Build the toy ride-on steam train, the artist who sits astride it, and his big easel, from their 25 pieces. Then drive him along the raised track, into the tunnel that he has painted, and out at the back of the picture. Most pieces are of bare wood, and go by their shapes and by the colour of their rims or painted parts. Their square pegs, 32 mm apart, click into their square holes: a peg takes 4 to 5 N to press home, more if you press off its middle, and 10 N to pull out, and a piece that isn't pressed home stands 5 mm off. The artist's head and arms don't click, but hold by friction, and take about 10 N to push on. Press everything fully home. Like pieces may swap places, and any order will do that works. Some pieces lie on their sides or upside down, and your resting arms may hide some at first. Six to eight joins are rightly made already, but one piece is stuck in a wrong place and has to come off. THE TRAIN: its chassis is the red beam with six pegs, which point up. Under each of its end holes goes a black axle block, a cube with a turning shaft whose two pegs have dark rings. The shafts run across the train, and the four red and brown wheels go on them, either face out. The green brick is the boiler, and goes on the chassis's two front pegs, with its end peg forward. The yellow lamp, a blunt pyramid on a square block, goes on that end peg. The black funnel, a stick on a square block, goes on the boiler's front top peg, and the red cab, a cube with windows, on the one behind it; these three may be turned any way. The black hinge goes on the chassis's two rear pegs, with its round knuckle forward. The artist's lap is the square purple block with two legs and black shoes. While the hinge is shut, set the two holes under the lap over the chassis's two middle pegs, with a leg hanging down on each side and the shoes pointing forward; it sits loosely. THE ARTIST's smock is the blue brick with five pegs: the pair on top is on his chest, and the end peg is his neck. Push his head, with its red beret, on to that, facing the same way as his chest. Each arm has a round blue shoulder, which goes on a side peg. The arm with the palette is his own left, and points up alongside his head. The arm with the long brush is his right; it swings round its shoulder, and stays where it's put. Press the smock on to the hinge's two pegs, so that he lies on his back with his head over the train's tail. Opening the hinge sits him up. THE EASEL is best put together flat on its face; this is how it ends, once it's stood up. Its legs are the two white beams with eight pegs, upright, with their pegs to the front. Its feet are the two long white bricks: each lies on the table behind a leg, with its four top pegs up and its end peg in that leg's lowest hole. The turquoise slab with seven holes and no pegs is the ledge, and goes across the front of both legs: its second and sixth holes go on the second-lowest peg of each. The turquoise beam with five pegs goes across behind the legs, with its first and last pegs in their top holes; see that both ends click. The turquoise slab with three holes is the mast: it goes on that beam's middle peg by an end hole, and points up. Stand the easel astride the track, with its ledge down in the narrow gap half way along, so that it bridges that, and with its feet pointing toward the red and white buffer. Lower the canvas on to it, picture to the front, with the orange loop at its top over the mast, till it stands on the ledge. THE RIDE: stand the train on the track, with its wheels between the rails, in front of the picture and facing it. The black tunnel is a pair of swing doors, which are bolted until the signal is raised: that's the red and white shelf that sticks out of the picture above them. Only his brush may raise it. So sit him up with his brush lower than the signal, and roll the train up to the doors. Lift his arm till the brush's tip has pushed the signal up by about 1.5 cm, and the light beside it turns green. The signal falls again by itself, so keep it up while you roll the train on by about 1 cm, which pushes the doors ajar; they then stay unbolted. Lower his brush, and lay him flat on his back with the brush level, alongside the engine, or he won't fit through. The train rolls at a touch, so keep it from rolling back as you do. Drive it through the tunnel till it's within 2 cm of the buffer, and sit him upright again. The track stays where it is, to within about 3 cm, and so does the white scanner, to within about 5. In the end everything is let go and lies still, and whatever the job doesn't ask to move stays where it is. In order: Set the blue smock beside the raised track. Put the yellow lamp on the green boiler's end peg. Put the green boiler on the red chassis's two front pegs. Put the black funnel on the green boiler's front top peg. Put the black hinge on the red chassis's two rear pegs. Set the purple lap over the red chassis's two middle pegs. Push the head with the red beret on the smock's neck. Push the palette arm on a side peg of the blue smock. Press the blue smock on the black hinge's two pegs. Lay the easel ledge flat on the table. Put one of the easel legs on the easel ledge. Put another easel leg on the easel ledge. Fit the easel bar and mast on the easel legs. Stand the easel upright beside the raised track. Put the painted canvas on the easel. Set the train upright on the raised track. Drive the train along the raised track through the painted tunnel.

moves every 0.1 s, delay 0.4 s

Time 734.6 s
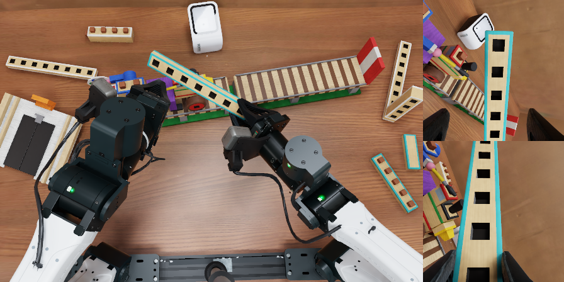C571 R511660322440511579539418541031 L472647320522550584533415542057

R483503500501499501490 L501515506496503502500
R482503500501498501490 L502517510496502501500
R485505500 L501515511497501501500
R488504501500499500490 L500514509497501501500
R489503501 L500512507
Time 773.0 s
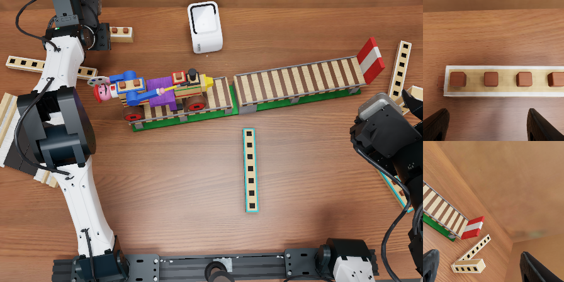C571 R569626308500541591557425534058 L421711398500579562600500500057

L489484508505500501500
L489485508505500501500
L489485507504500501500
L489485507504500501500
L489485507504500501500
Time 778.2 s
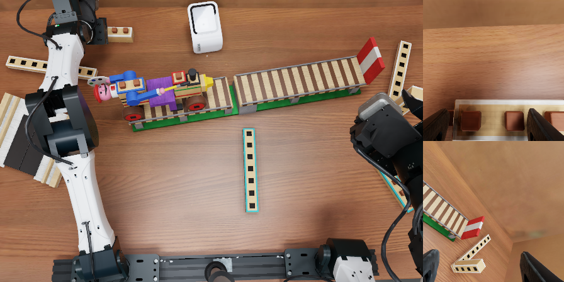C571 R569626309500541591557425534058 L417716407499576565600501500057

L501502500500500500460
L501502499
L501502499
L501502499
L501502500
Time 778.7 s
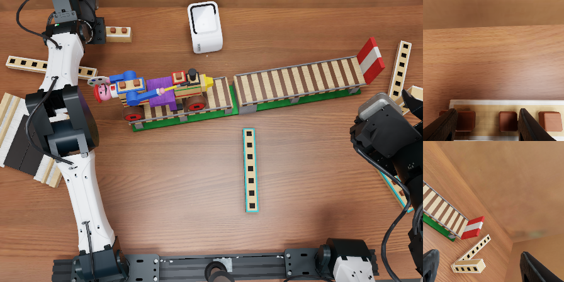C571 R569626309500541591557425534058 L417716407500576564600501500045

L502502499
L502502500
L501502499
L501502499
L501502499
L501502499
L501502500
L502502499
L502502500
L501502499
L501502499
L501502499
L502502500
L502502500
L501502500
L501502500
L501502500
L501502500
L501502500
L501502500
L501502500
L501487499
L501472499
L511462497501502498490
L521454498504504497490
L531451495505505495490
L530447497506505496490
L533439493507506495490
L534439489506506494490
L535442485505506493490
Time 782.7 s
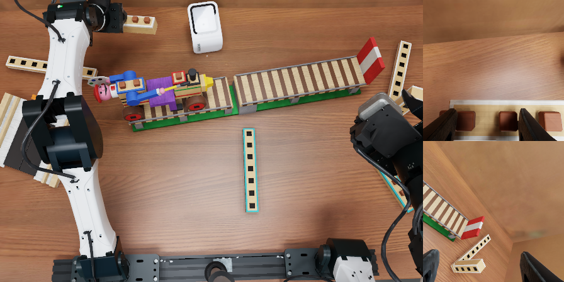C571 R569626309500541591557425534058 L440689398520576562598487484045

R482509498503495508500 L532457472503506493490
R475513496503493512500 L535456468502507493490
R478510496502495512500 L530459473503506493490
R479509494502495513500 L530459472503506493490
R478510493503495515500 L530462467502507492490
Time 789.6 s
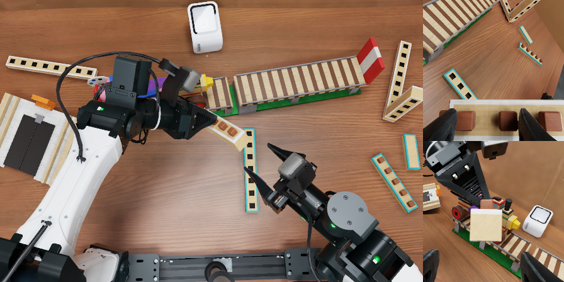C571 R522658296430513570569488571058 L499668320582554520555439442045

L501500502
hold
hold
hold
hold
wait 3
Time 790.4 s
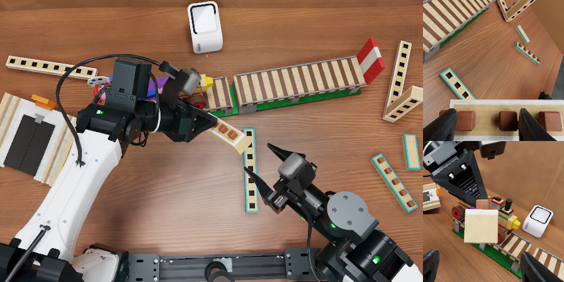C571 R522658296430513570569488571058 L499667319582553520554439441045

hold
R494501506
R487503513
R483507518
R482512519498499498500
R489508512
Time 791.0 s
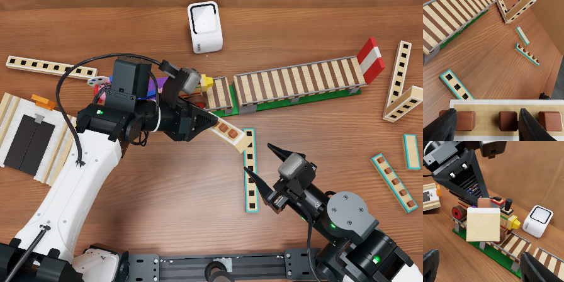C571 R521657296430512570569488571058 L499667319582553520553439441045

R490506511
R490504511
R490501512
R494503509
R496499508
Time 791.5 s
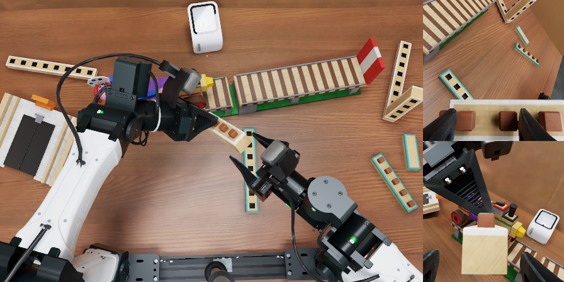C571 R515659302429513569568489572058 L499667319583553520553439442045

R496495508
R495496509
R495495510
R494493510
R494492509
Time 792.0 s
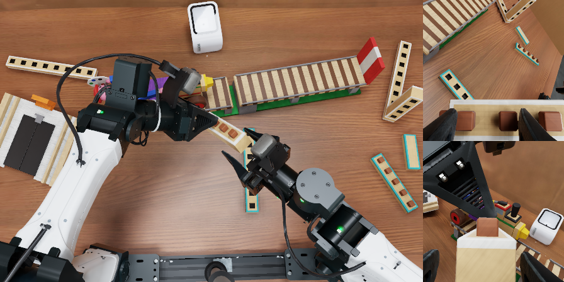C571 R511662305429514569568489573058 L499667319583553520553439442045

R496489507
R498487506
R499485505502501502500
R499485505502501502500
R499485505503501502500
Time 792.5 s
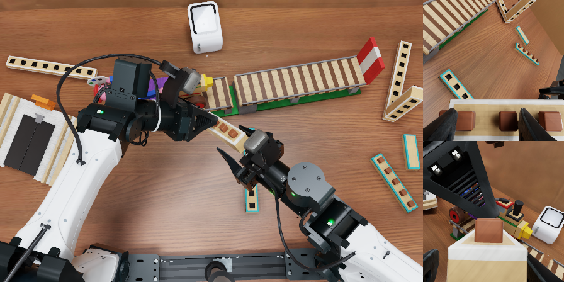C571 R509665307429517568568489573058 L499667319583553520553439442045

R500485505503501502500
R500485505502501502500
R500485504502501502500
R499485504502501502500
R499485504503501502500
R500485505503501502500
R500485505502501502500
R500485504502501502500
R499485504503501502500
R499485504503501502500
R500485505502501502500
R500485504502501502500
R500485504502501502500
R500485505502501502500
R499485505503501502500
R499485504503501502500
R500485504502501502500
R500485504502501502500
R500485504502501502500
R500485505503501502500
R499483505503501502500
R499480506503501502500
R499478506504501503500
R499476507504502503500
R500483505503501502500
R500486505
R500490503502501501500
R500491503
R501492504
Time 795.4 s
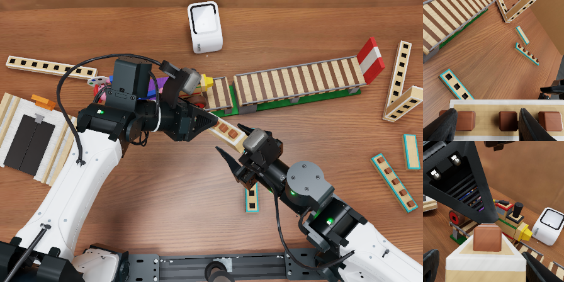C571 R509663307429515569568489573058 L499667319582553520553439442045

R500491503
R500491503
R501491504
R500491503
R500491503
R500491504
R500491503
R500491503
R500491503
R500491503
R500491503
R500491503
R500491503
R500493503
R500494503
R500494503
R500493502
R500493502
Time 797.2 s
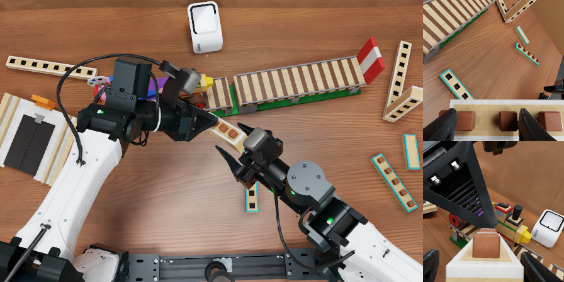C571 R509663308429515569568489573058 L499667319582553520553439442045

R501494502
R501496502
R501496502
R501496502
R500496502
R500496501
R500495502
R501494502
R501494502
R500494502
R500496501
R500498501
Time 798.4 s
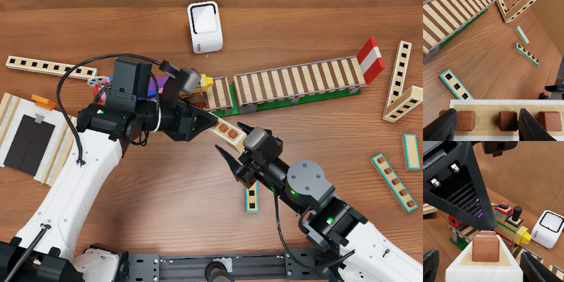C571 R508662308429514569568489573058 L499667319582553520553439442045

hold
hold
hold
hold
R501499501500500500460
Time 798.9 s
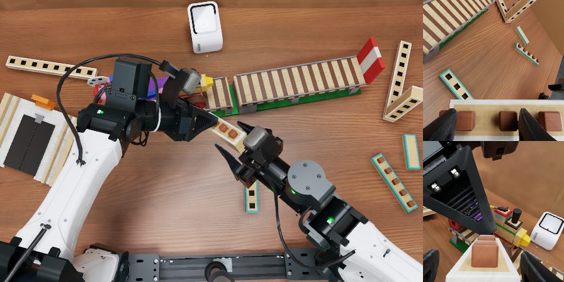C571 R508661308429514569568489573058 L499667319582553520553439442045

R501499501500500500460
R500499500500500500463
R498499498500499500470
R499499499500499500470
R499499499500499500470
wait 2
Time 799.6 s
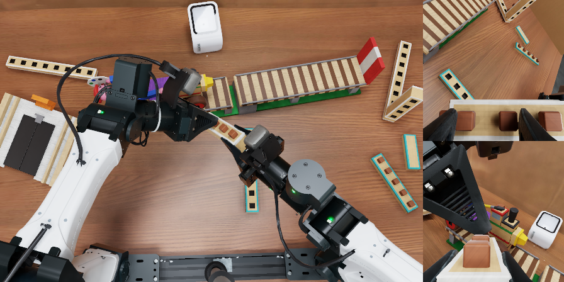C571 R509661309430514570569488571031 L499668319583553520553439442045

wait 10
L500499500500500501514
L500499500500500501512
L500499500500500501511
hold
R502499502
R502499502
R502499502
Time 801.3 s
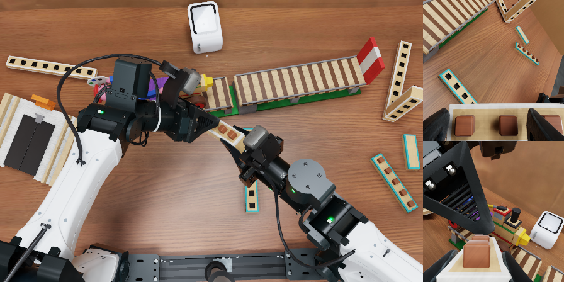C571 R508661308428514568567489573031 L499668319583553520553439442057

R502499502
R502499502 L500498501
R502499502 L500498502
L500498502
L500498502
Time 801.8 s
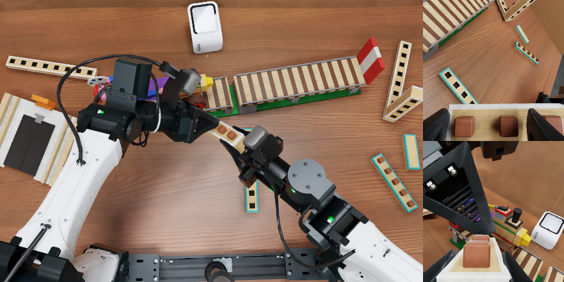C571 R508661308428514568567489573031 L499668319582553519553438442057

L500498502
L500498502
L500498502
L500498502
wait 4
L492495498
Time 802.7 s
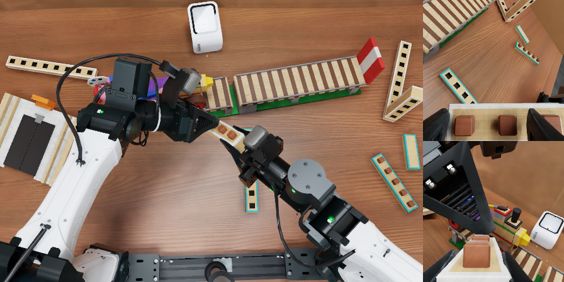C571 R509661308429514569568488573031 L499667319582553520553439442057

L484489496
L479483496
L476477498504500497500
L480463506503495499500
L483451514501490502500
L483455524499485505500
L478474530494480508500
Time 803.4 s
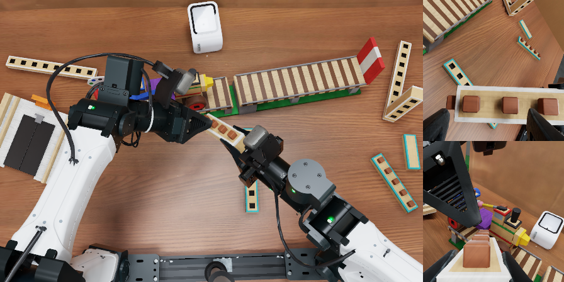C571 R509661308429514569568488573031 L493666317580557518556438445057

L473497533488477509500
L470506534487475510500
L467507534488474511500
L466508533489473511500
L464510533490472511500
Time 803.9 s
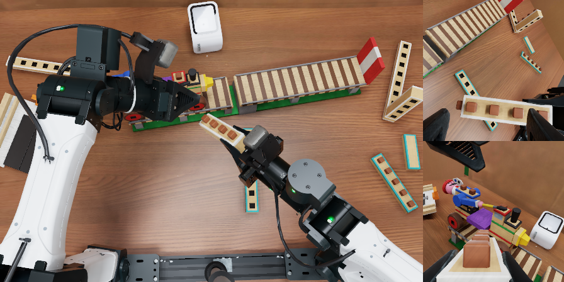C571 R509661308429514569568488573031 L488650325573562528567441456057

L463512532490472510500
L461514532490472510500
L459515531491472510500
L458516530491471511500
L457517528492471511500
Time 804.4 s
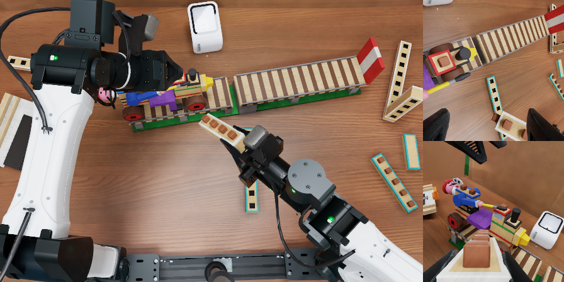C571 R509661308429514569568488573031 L478652337554576537584448485057

L456517528493471511500
L454518526493470511500
L453519525494470511500
L452519524495470511500
L451520523495470511500
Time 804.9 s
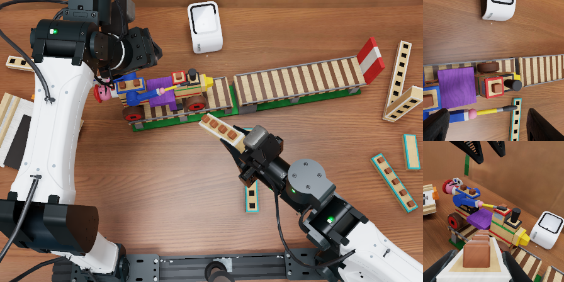C571 R509661308429514569568488573031 L466658349531585542590459516057

L450520522496470512500
L450520520497470512500
L449521519497470513500
L448521518498470513500
L448522517499470513500
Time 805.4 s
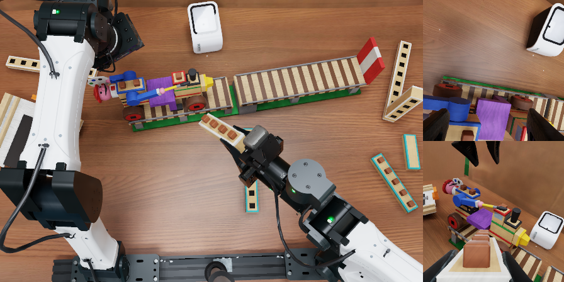C571 R509661308429514569568488573031 L452665359506591542585473546057

L447523514499470514500
L447522514501470514500
L459515509501477511500
L460515508502477511500
L458516511503477513500
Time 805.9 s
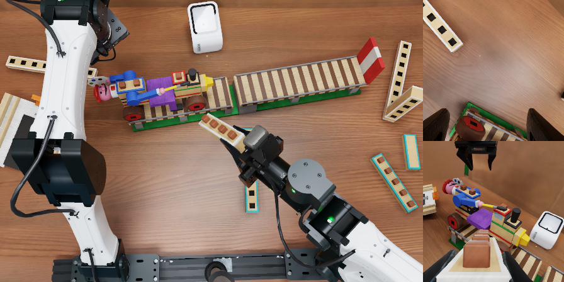C571 R509661308429514569568488573031 L437674366480591536570487570057

L464514508503480511500
L461521507503479512500
L459522508504478513500
L463518506503481511500
L462524504503480512500
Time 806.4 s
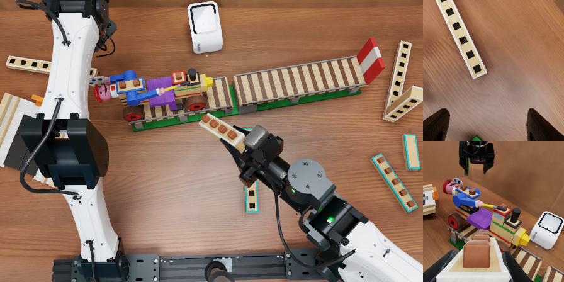C571 R509661308429514569568488573031 L425681371461587529552495585057

L461526505504480513500
L464524504504481513500
L466531502503482512500
L468533502503484511500
L471533501503485511500
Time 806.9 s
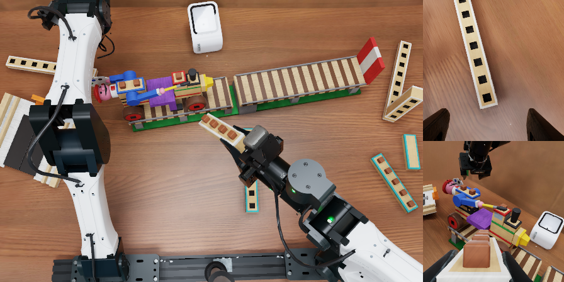C571 R509661308429514569568488573031 L416690374446581522536498593057

L474529498502487509500
L474523498502489508500
L475518498502492506500
L475516497501493505500
L477516495500494504500
